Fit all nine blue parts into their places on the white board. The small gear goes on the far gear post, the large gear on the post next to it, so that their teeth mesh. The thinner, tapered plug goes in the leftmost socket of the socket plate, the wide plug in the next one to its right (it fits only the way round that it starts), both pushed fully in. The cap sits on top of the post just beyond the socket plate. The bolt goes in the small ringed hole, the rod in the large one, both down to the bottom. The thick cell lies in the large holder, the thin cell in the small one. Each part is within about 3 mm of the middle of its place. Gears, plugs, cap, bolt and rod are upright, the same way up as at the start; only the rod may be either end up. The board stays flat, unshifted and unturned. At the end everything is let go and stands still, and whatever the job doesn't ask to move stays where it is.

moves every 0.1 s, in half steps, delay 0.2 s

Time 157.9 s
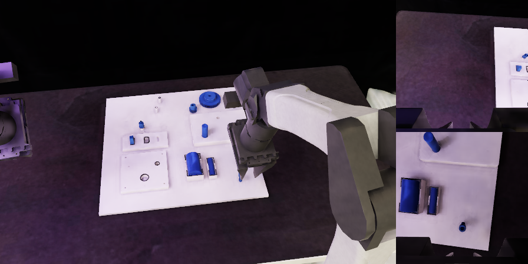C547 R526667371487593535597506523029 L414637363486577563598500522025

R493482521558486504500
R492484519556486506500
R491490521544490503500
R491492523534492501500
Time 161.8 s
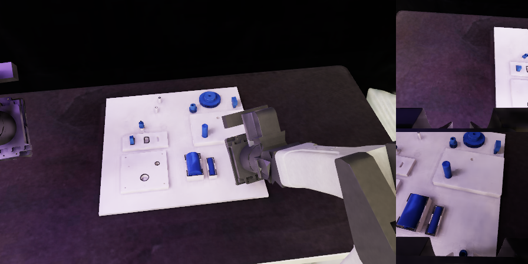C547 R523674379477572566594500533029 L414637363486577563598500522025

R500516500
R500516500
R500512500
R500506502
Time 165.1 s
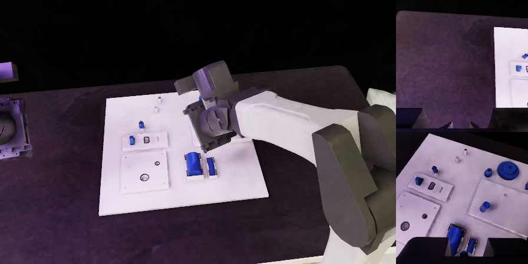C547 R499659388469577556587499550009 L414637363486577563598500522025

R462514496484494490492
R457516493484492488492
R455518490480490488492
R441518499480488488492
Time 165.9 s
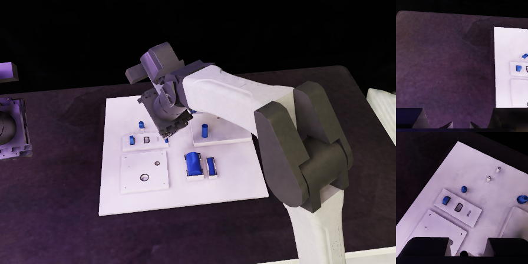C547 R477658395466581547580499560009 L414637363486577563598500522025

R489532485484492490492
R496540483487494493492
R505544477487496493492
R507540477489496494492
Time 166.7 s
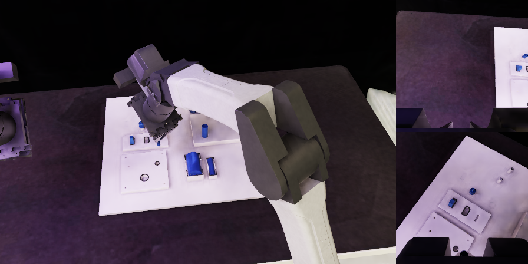C547 R475663395468585542578498563009 L414637363486577563598500522025

R498544483494498499492
R497538487
R497540487494498499492
R497542487494500499492
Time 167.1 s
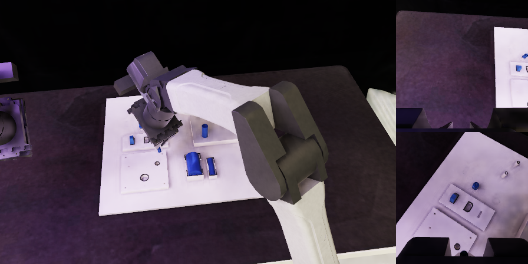C547 R475666393468585541578498563009 L414637363486577563598500522025

R497540485494500499492
R499538484492500498492
R501532486492498498492
R501528488494500499492
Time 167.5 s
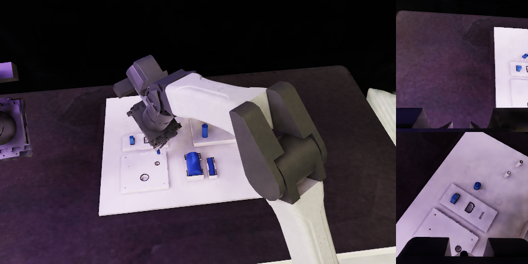C547 R474667393468585541577498563009 L414637363486577563598500522025

R501528488494500499492
R501526488494500499492
R503524488494500499492
R500518490
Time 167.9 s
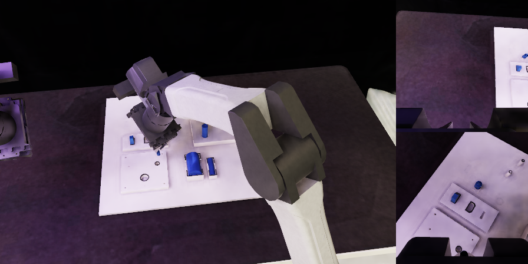C547 R474669393468586541577498564009 L414637363486577563598500522025

R499508494
R497500497
R496496499
hold
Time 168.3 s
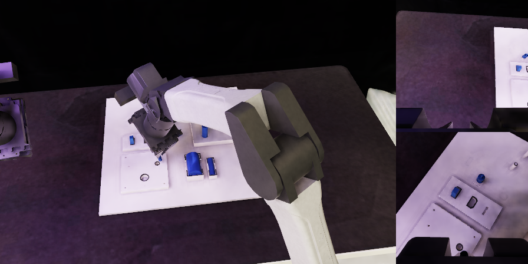C547 R474671391469587539577499564009 L414637363486577563598500522025

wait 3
R498500498
R497504497
R497506495500498498492
R497508497
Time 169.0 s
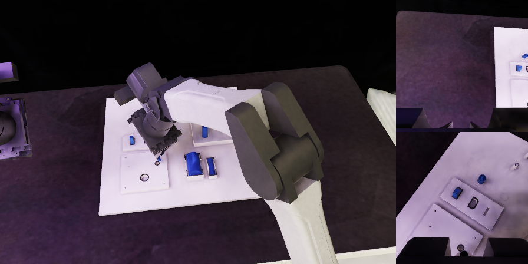C547 R474671391469587539577500564009 L414637363486577563598500522025

R497510497
R498512500
R500516500
R502516500
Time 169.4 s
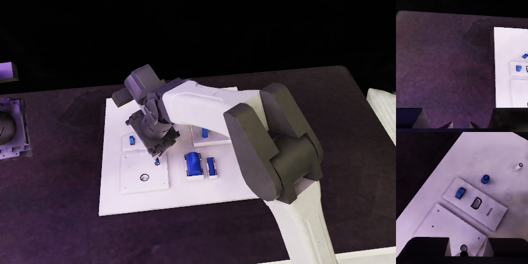C547 R473672390468586539577500564009 L414637363486577563598500522025

R503518503
R503518503
R503516503
R503512503
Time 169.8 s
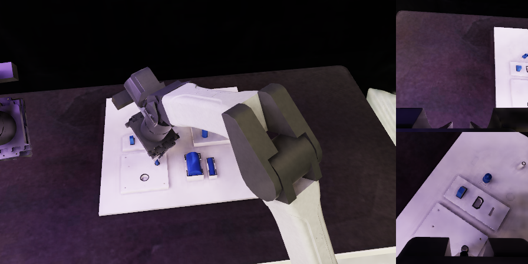C547 R473673390468586539576500564009 L414637363486577563598500522025

R503508503
R503506503
R503506503
R503506503
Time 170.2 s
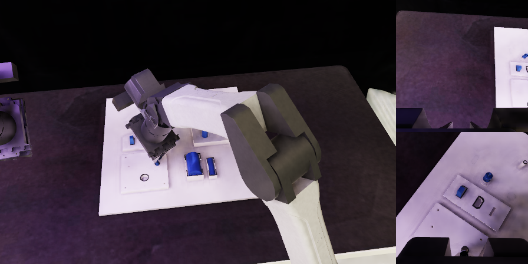C547 R473674390468586539576500564009 L414637363486577563598500522025

R504506501
R504506501
R502506500
R502506498
R502506498
R502506498
R502506498
R504504501
R505504503
R507504506
R507504506
R507504508
R506504510
R506504510
R504506511
R504506509
R505508507
R505500505
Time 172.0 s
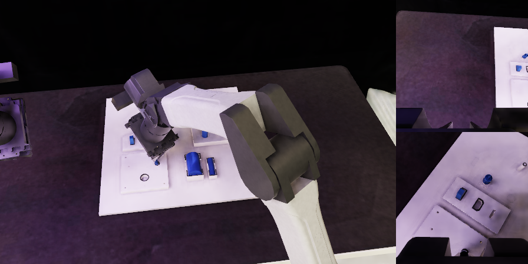C547 R472675391469586539577499564009 L414637363486577563598500522025

R505498505
R505498505
R505498505
R505498505
R503498503
R503496503
R502496502
R502496502
R502496502
R502498502
R502496502
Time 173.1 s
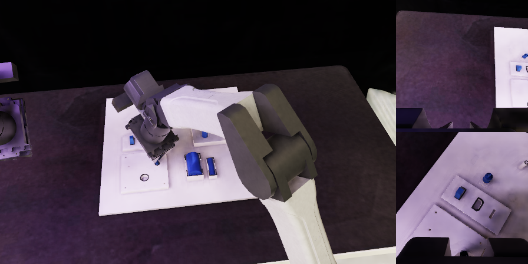C547 R472676391469587539577499564009 L414637363486577563598500522025

R502498502
R502498502
hold
hold
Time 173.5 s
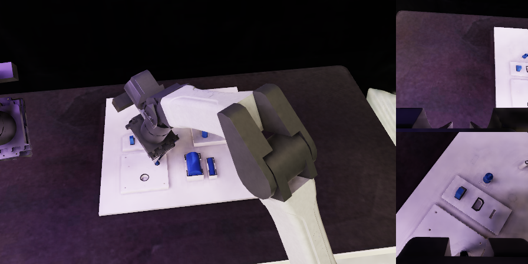C547 R472676391468587538576499565009 L414637363486577563598500522025

R502498500503502503492
R502498500507502506492
R502500500508502508492
R502500500512502511492
R502500500512502511492
R502502500514502511492
R502502500514502511492
R502502498514502511492
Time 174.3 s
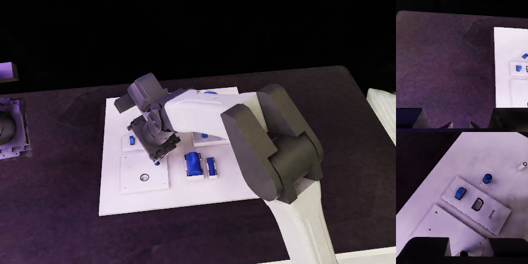C547 R473676391465584542576500565009 L414637363486577563598500522025

R502502500512502511492
R502502498512502511492
R502502498514502511492
R500502500514502511492
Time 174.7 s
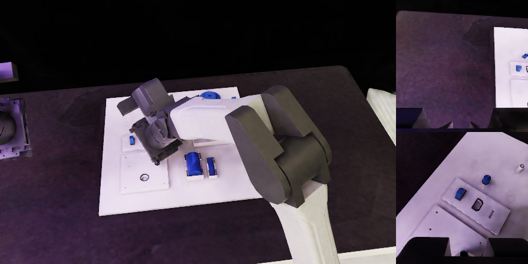C547 R473676391461580546576500565009 L414637363486577563598500522025

R502502500512502509492
R500502500508502508492
R500504500507502506492
R500504500505502505492
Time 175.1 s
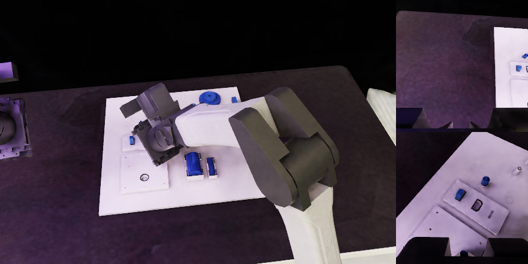C547 R473676391459576549576500565009 L414637363486577563598500522025

R500504500505502505492
R500504500505502505492
R500504500505502505492
R500504500505502503492
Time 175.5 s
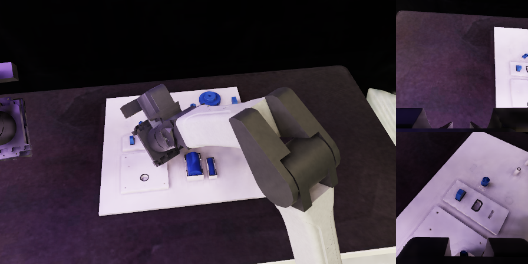C547 R473676391458576550576500565009 L414637363486577563598500522025

R500504500505502503492
R500504500505502503492
R502504500505502503492
R502504500505502503492
R500504500505502503492
R500504500
R502504500
R502504500
R500504500
R502502500503502503517
R502500500503502503517
R500498498503502503516
R498492498
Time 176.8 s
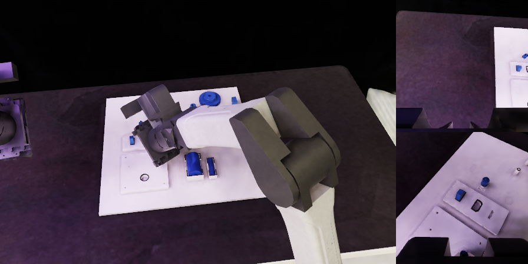C547 R473677391458576550576500564028 L414637363486577563598500522025

R501486494505500503500
R504480491505500503500
R504468491505500503500
R501450494507500506500
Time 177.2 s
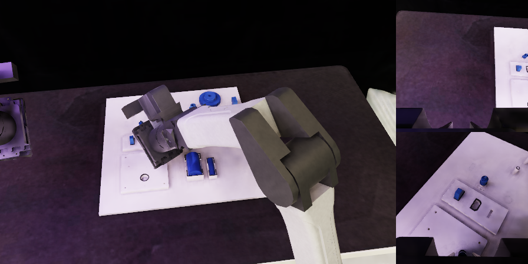C547 R474678391459577549577500564025 L414637363486577563598500522025

R499436496507500506500
R499424496507500506500
R506402499505502505500
R511382506507504506500
R534380522507512506500
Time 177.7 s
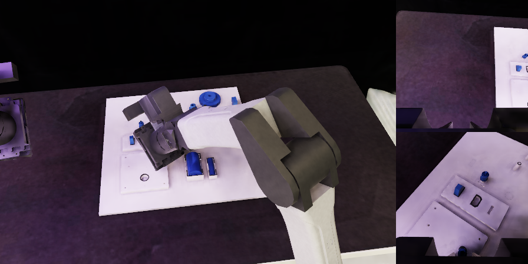C547 R475677390460578548577500564025 L414637363486577563598500522025

R555386530505516505500
R560408525502518502500
R569430523498518500507
R571442520496518499507
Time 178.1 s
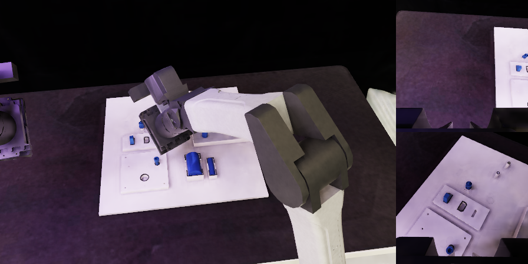C547 R481667396464578551581500558025 L414637363486577563598500522025

R575446522496520499500
R554446516500516500500
R548450516500514500500
R542456513498512500500
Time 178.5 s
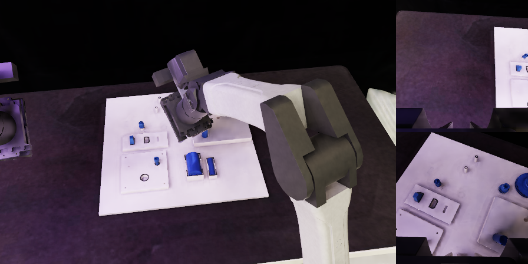C547 R494665401472581551587500549032 L414637363486577563598500522025

R542458515498512500500
R532466511500510500500
R529480506498510500500
R522492501496508499500
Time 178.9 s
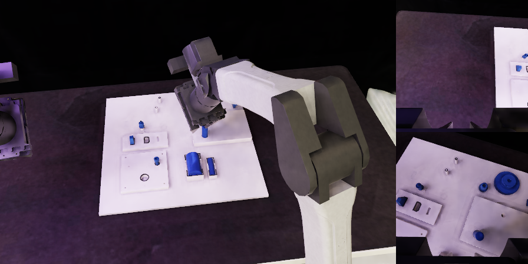C547 R501661405475582552590500543032 L414637363486577563598500522025

R518494502496508499500
R517492506498506500500
R512494503
R502496498
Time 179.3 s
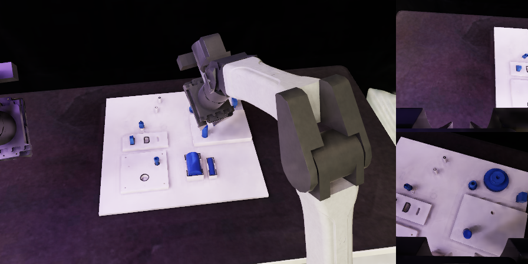C547 R504662406478583551591500541032 L414637363486577563598500522025

R497500497
R495504497
R495508497
R495506497
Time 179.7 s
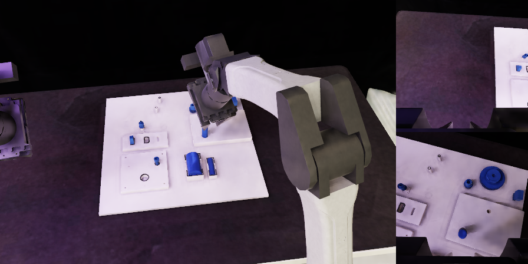C547 R505663406478584550592500540032 L414637363486577563598500522025

R495502497
R495500497
R494498499
R494496499
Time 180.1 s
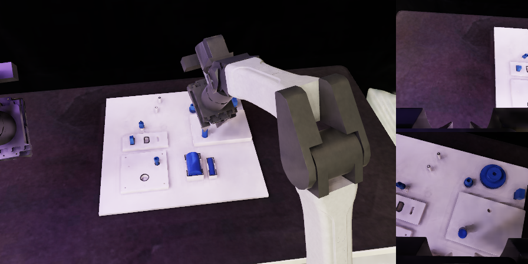C547 R506664406479584550592500540032 L414637363486577563598500522025

R493490503506502501500
R495488503506502501500
R497486503
R498486502
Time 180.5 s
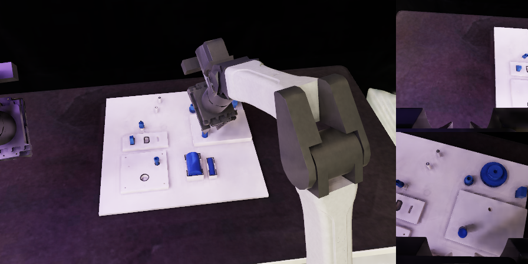C547 R506666406479584550592500540032 L414637363486577563598500522025

R498486502
R500486500
R500488500
R498488500
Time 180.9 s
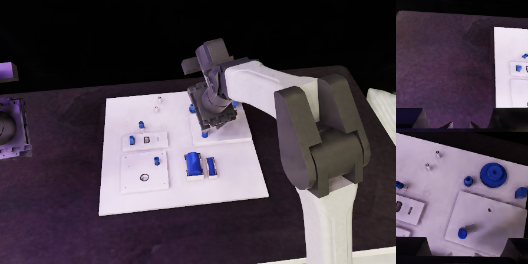C547 R506665406479584550592500539032 L414637363486577563598500522025

R498488500
R498488500
R498490500
R498496500
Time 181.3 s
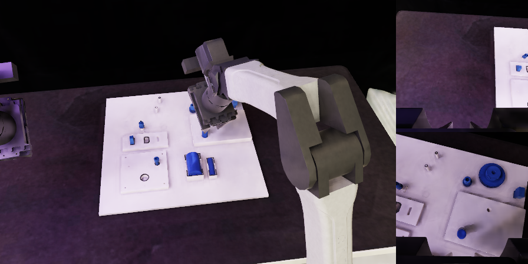C547 R506665406479583551592499538032 L414637363486577563598500522025

hold
hold
hold
hold
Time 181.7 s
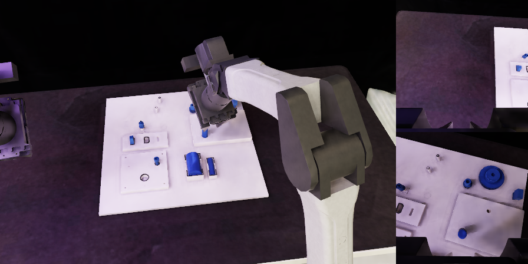C547 R505663406479583552592499539032 L414637363486577563598500522025

hold
R494508511
R487514522
R483522529
R479530538
R485550532
R489558524494498499500
R492552517494498499500
R493546515
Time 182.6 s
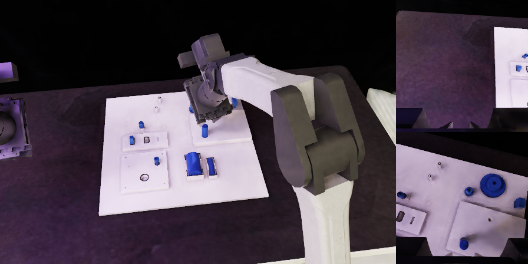C547 R503665410478582553592499539032 L414637363486577563598500522025

R493544515
R495542513
R496548509
R497554505492500498500
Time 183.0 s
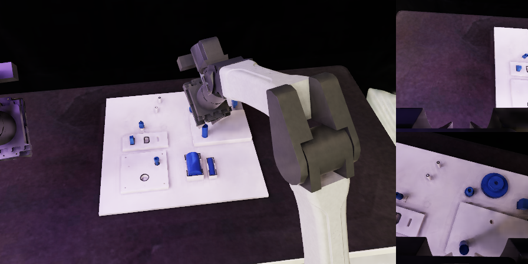C547 R502666412478581554592499539032 L414637363486577563598500522025

R499556504492500498500
R500560502492500498500
R500556500493500496500
R500554498491500496500
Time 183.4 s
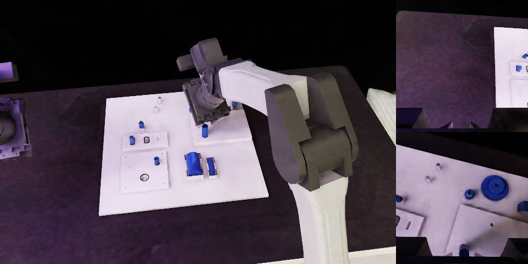C547 R502667413477580555592499539032 L414637363486577563598500522025

R501554496491500496500
R503552497491500496500
R503552497491500496500
R503552495489500495500
R504546493491500496500
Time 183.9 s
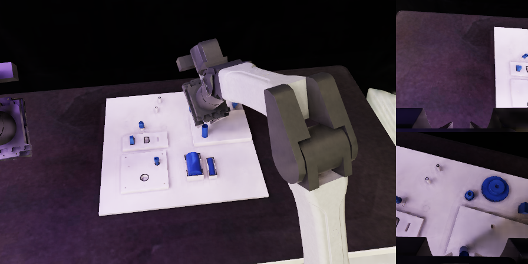C547 R502668413477580555592499539032 L414637363486577563598500522025

R503530495492500498500
R501508496
R500496502
R500494502
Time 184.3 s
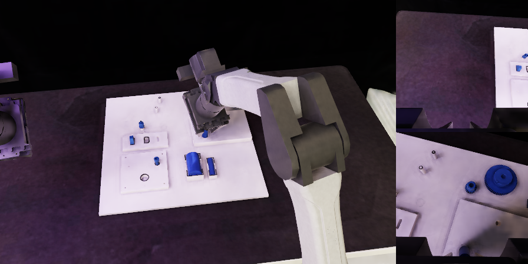C547 R502675412479583551592499539032 L414637363486577563598500522025

R500494502
R500494502
R500494502
R500494502
R500494502
R500494502
R500494502
R500494502
R500494502502500500468
R500494502502500500468
R500494502502500500483
R500494502502500500488
